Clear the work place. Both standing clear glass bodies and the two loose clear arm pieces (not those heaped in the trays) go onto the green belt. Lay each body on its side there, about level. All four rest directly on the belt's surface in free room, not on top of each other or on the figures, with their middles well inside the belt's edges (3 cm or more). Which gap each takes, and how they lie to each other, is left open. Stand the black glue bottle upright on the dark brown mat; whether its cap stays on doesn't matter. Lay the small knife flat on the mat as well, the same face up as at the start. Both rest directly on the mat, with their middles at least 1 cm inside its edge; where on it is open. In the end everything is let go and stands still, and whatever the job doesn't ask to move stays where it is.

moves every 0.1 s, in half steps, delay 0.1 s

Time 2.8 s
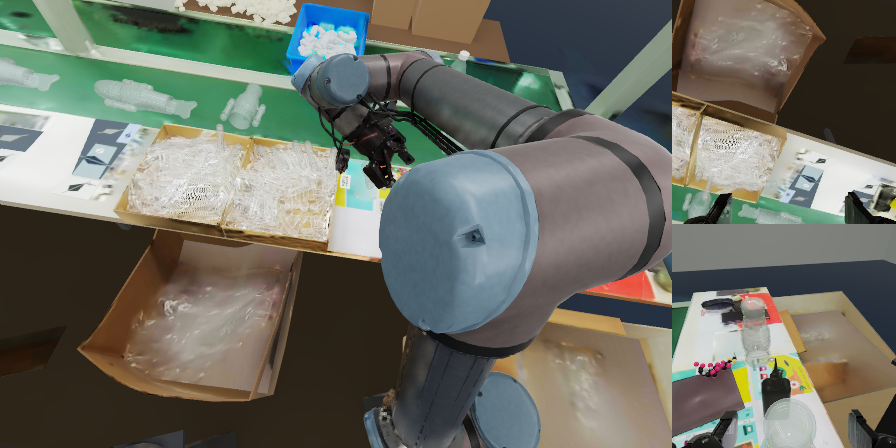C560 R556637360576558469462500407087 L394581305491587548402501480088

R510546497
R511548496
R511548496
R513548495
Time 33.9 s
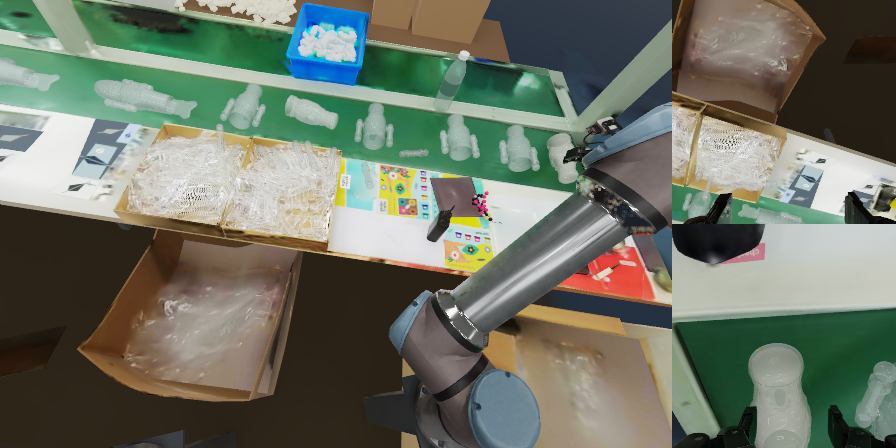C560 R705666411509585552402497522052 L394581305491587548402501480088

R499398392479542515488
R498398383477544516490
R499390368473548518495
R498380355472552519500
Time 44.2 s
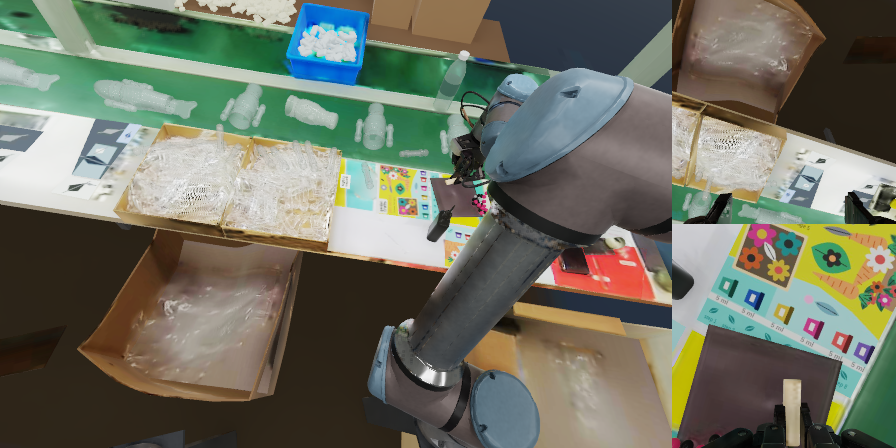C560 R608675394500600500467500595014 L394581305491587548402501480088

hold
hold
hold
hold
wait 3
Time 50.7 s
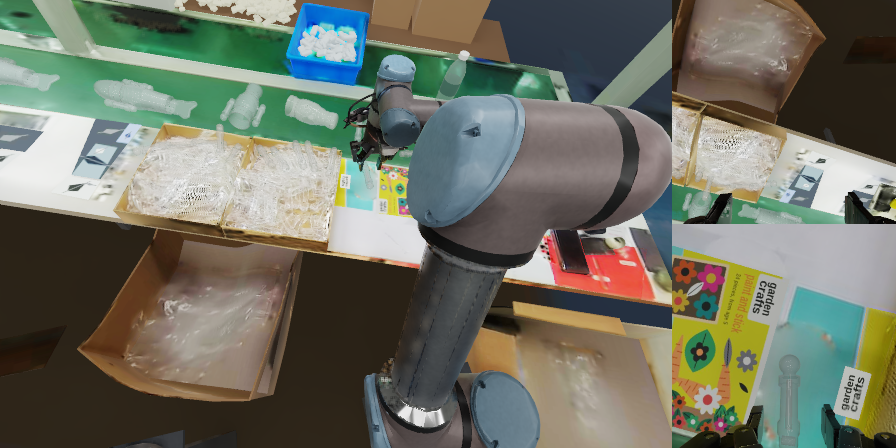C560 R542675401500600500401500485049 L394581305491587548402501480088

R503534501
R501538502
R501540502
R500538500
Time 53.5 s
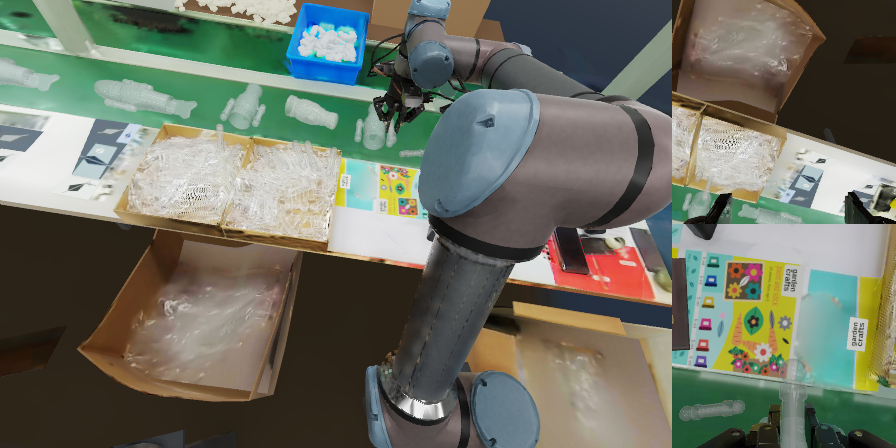C560 R554650415500600500400500499022 L394581305491587548402501480088

R503486505
R502490503
R501494502
R501496502
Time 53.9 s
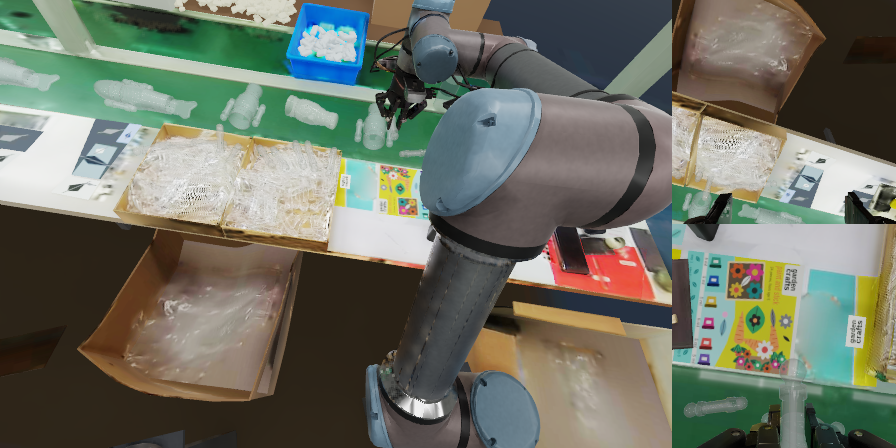C560 R554648416500600500400500500022 L394581305491587548402501480088

hold
hold
hold
hold
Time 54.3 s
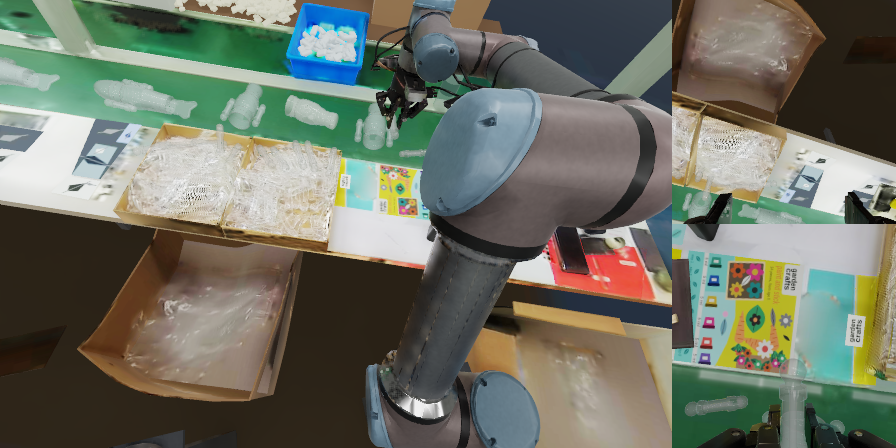C560 R555647416499600500400499500022 L394581305491587548402501480088

hold
R510512517499502498490
R540538565499506498490
R583580623499512498490
R629626673500516500490
R613612649500514500490
R634638658500516500490
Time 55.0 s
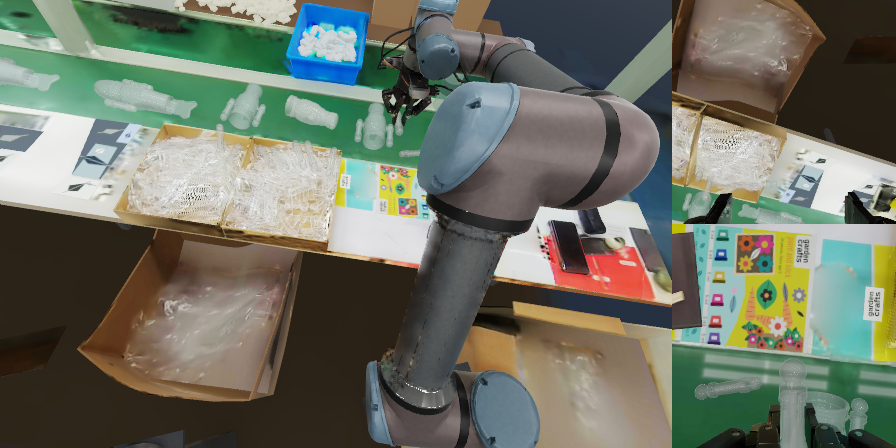C560 R563654428500600500400500504022 L394581305491587548402501480088

R635646643500516500490
R619634620500514500490
R589602585500510500490
R557568550500506500490
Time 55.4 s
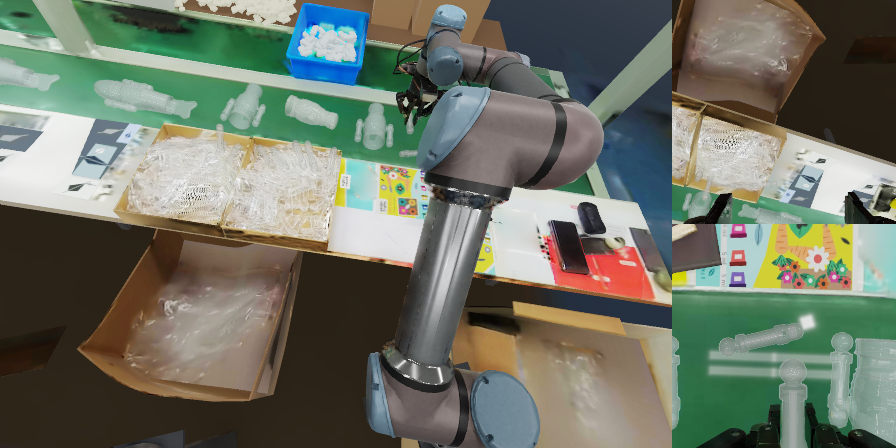C560 R578670446500600500401500511022 L394581305491587548402501480088

R531538526
R516522511
R507512505
R504508502
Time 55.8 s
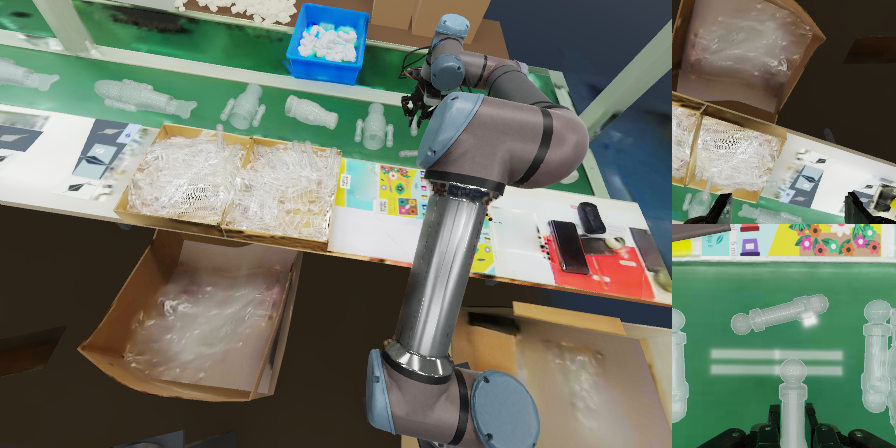C560 R583676450500600500401500513022 L394581305491587548402501480088

R501506502
hold
hold
hold
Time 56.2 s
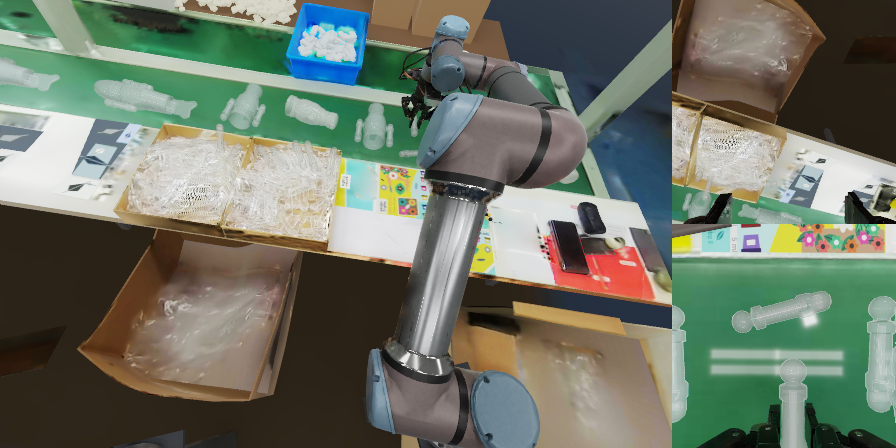C560 R583677450500600500401500513022 L394581305491587548402501480088

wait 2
R499506498
R499516498
R499524498
R499532498
R499536498
R499536498
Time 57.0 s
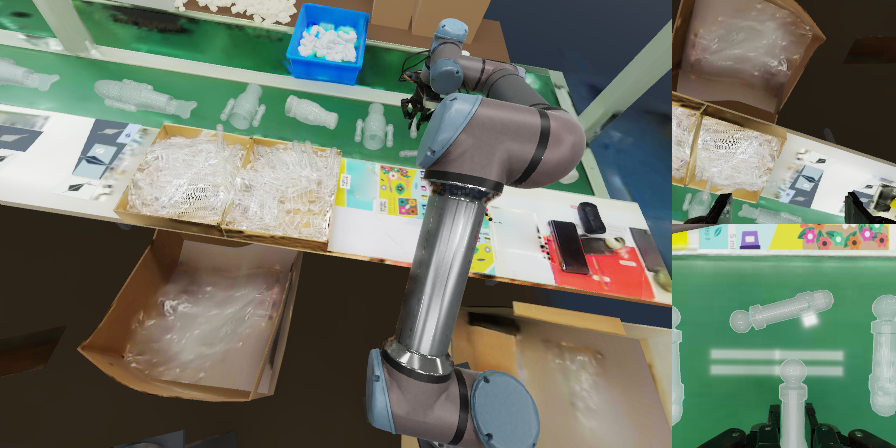C560 R583679450500600500401500513022 L394581305491587548402501480088

R500536500
R500534500
R500528500
R500522500
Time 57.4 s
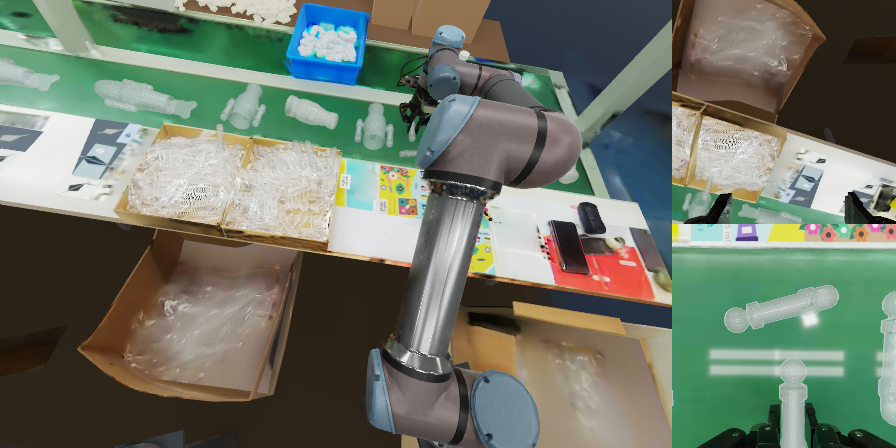C560 R583683450500600500401500513022 L394581305491587548402501480088

R499514498500500500518
R499510498500500500518
R500492496500500500518
R499476494500500500518
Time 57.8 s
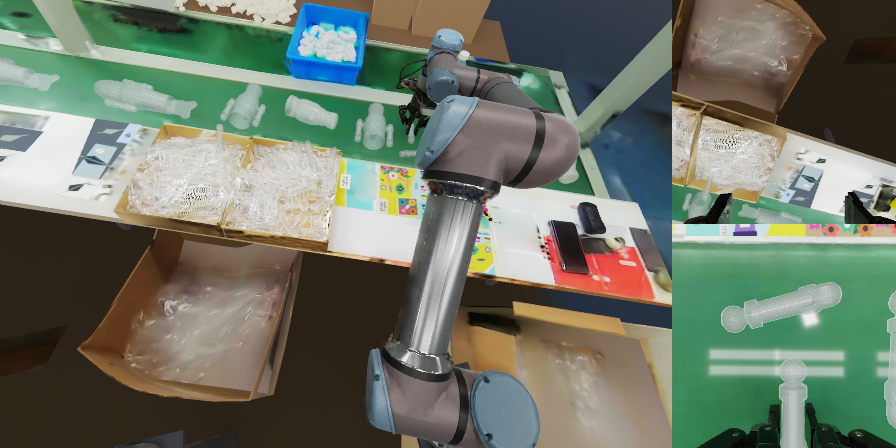C560 R583685450500600500401500513022 L394581305491587548402501480088

R499446470488504503540
R501418451478506506525
R503398417464510510522
R505386390453514511522
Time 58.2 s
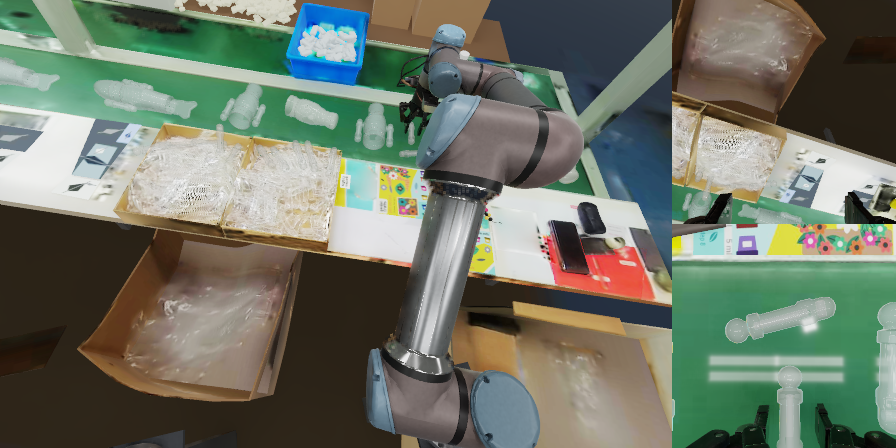C560 R583680447499600496401500514044 L394581305491587548402501480088

R505388381449516511514
R505396381447516512500
R501422411461512509500
R501446442474508506500
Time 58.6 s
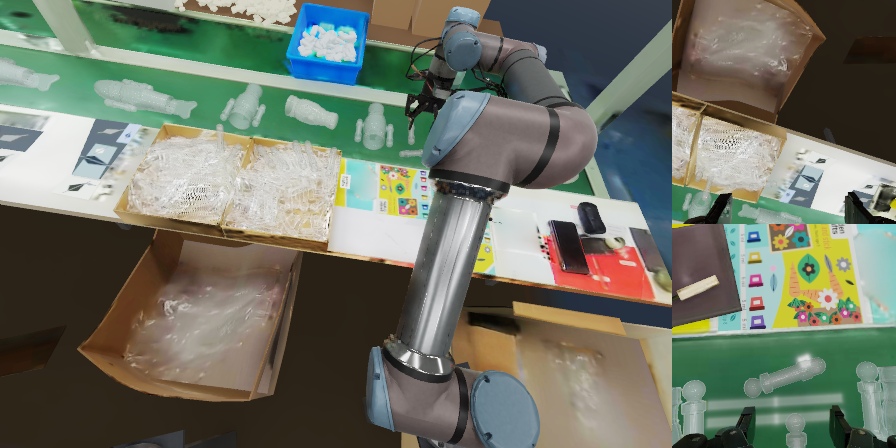C560 R584668434493597476402498520062 L394581305491587548402501480088

R501468467486504504500
R501482486494502501500
R501490495
R501494497
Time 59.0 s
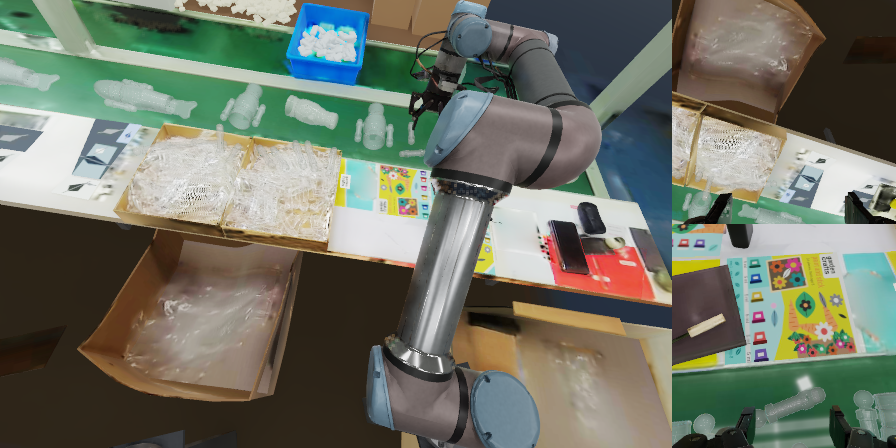C560 R584663429491594468403498522062 L394581305491587548402501480088

R502496499
hold
hold
hold
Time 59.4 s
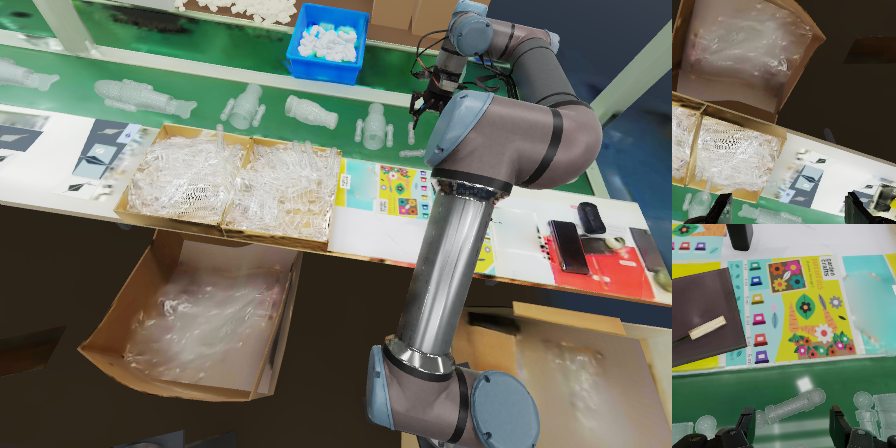C560 R584662428491594468403498522062 L394581305491587548402501480088

hold
hold
R504502486498502501500
R513502451489504502500
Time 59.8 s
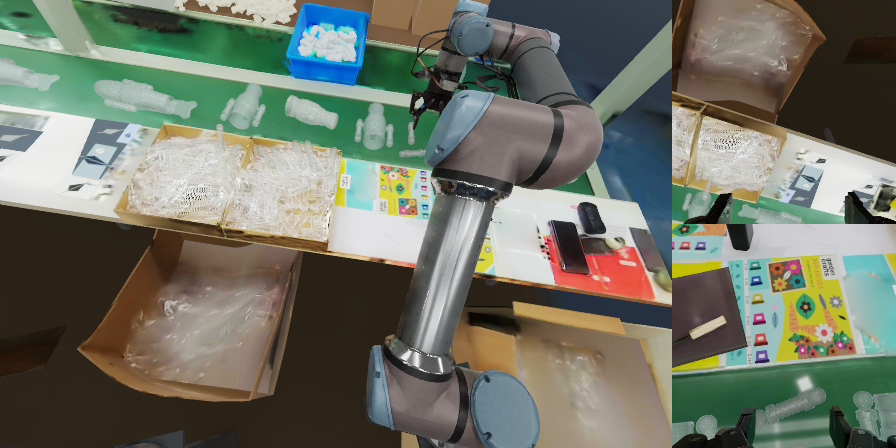C560 R584662428491594468403498523062 L394581305491587548402501480088

R527502396479506503500
R538500336465510507500
R545496276455512510500
R541492233447514512500
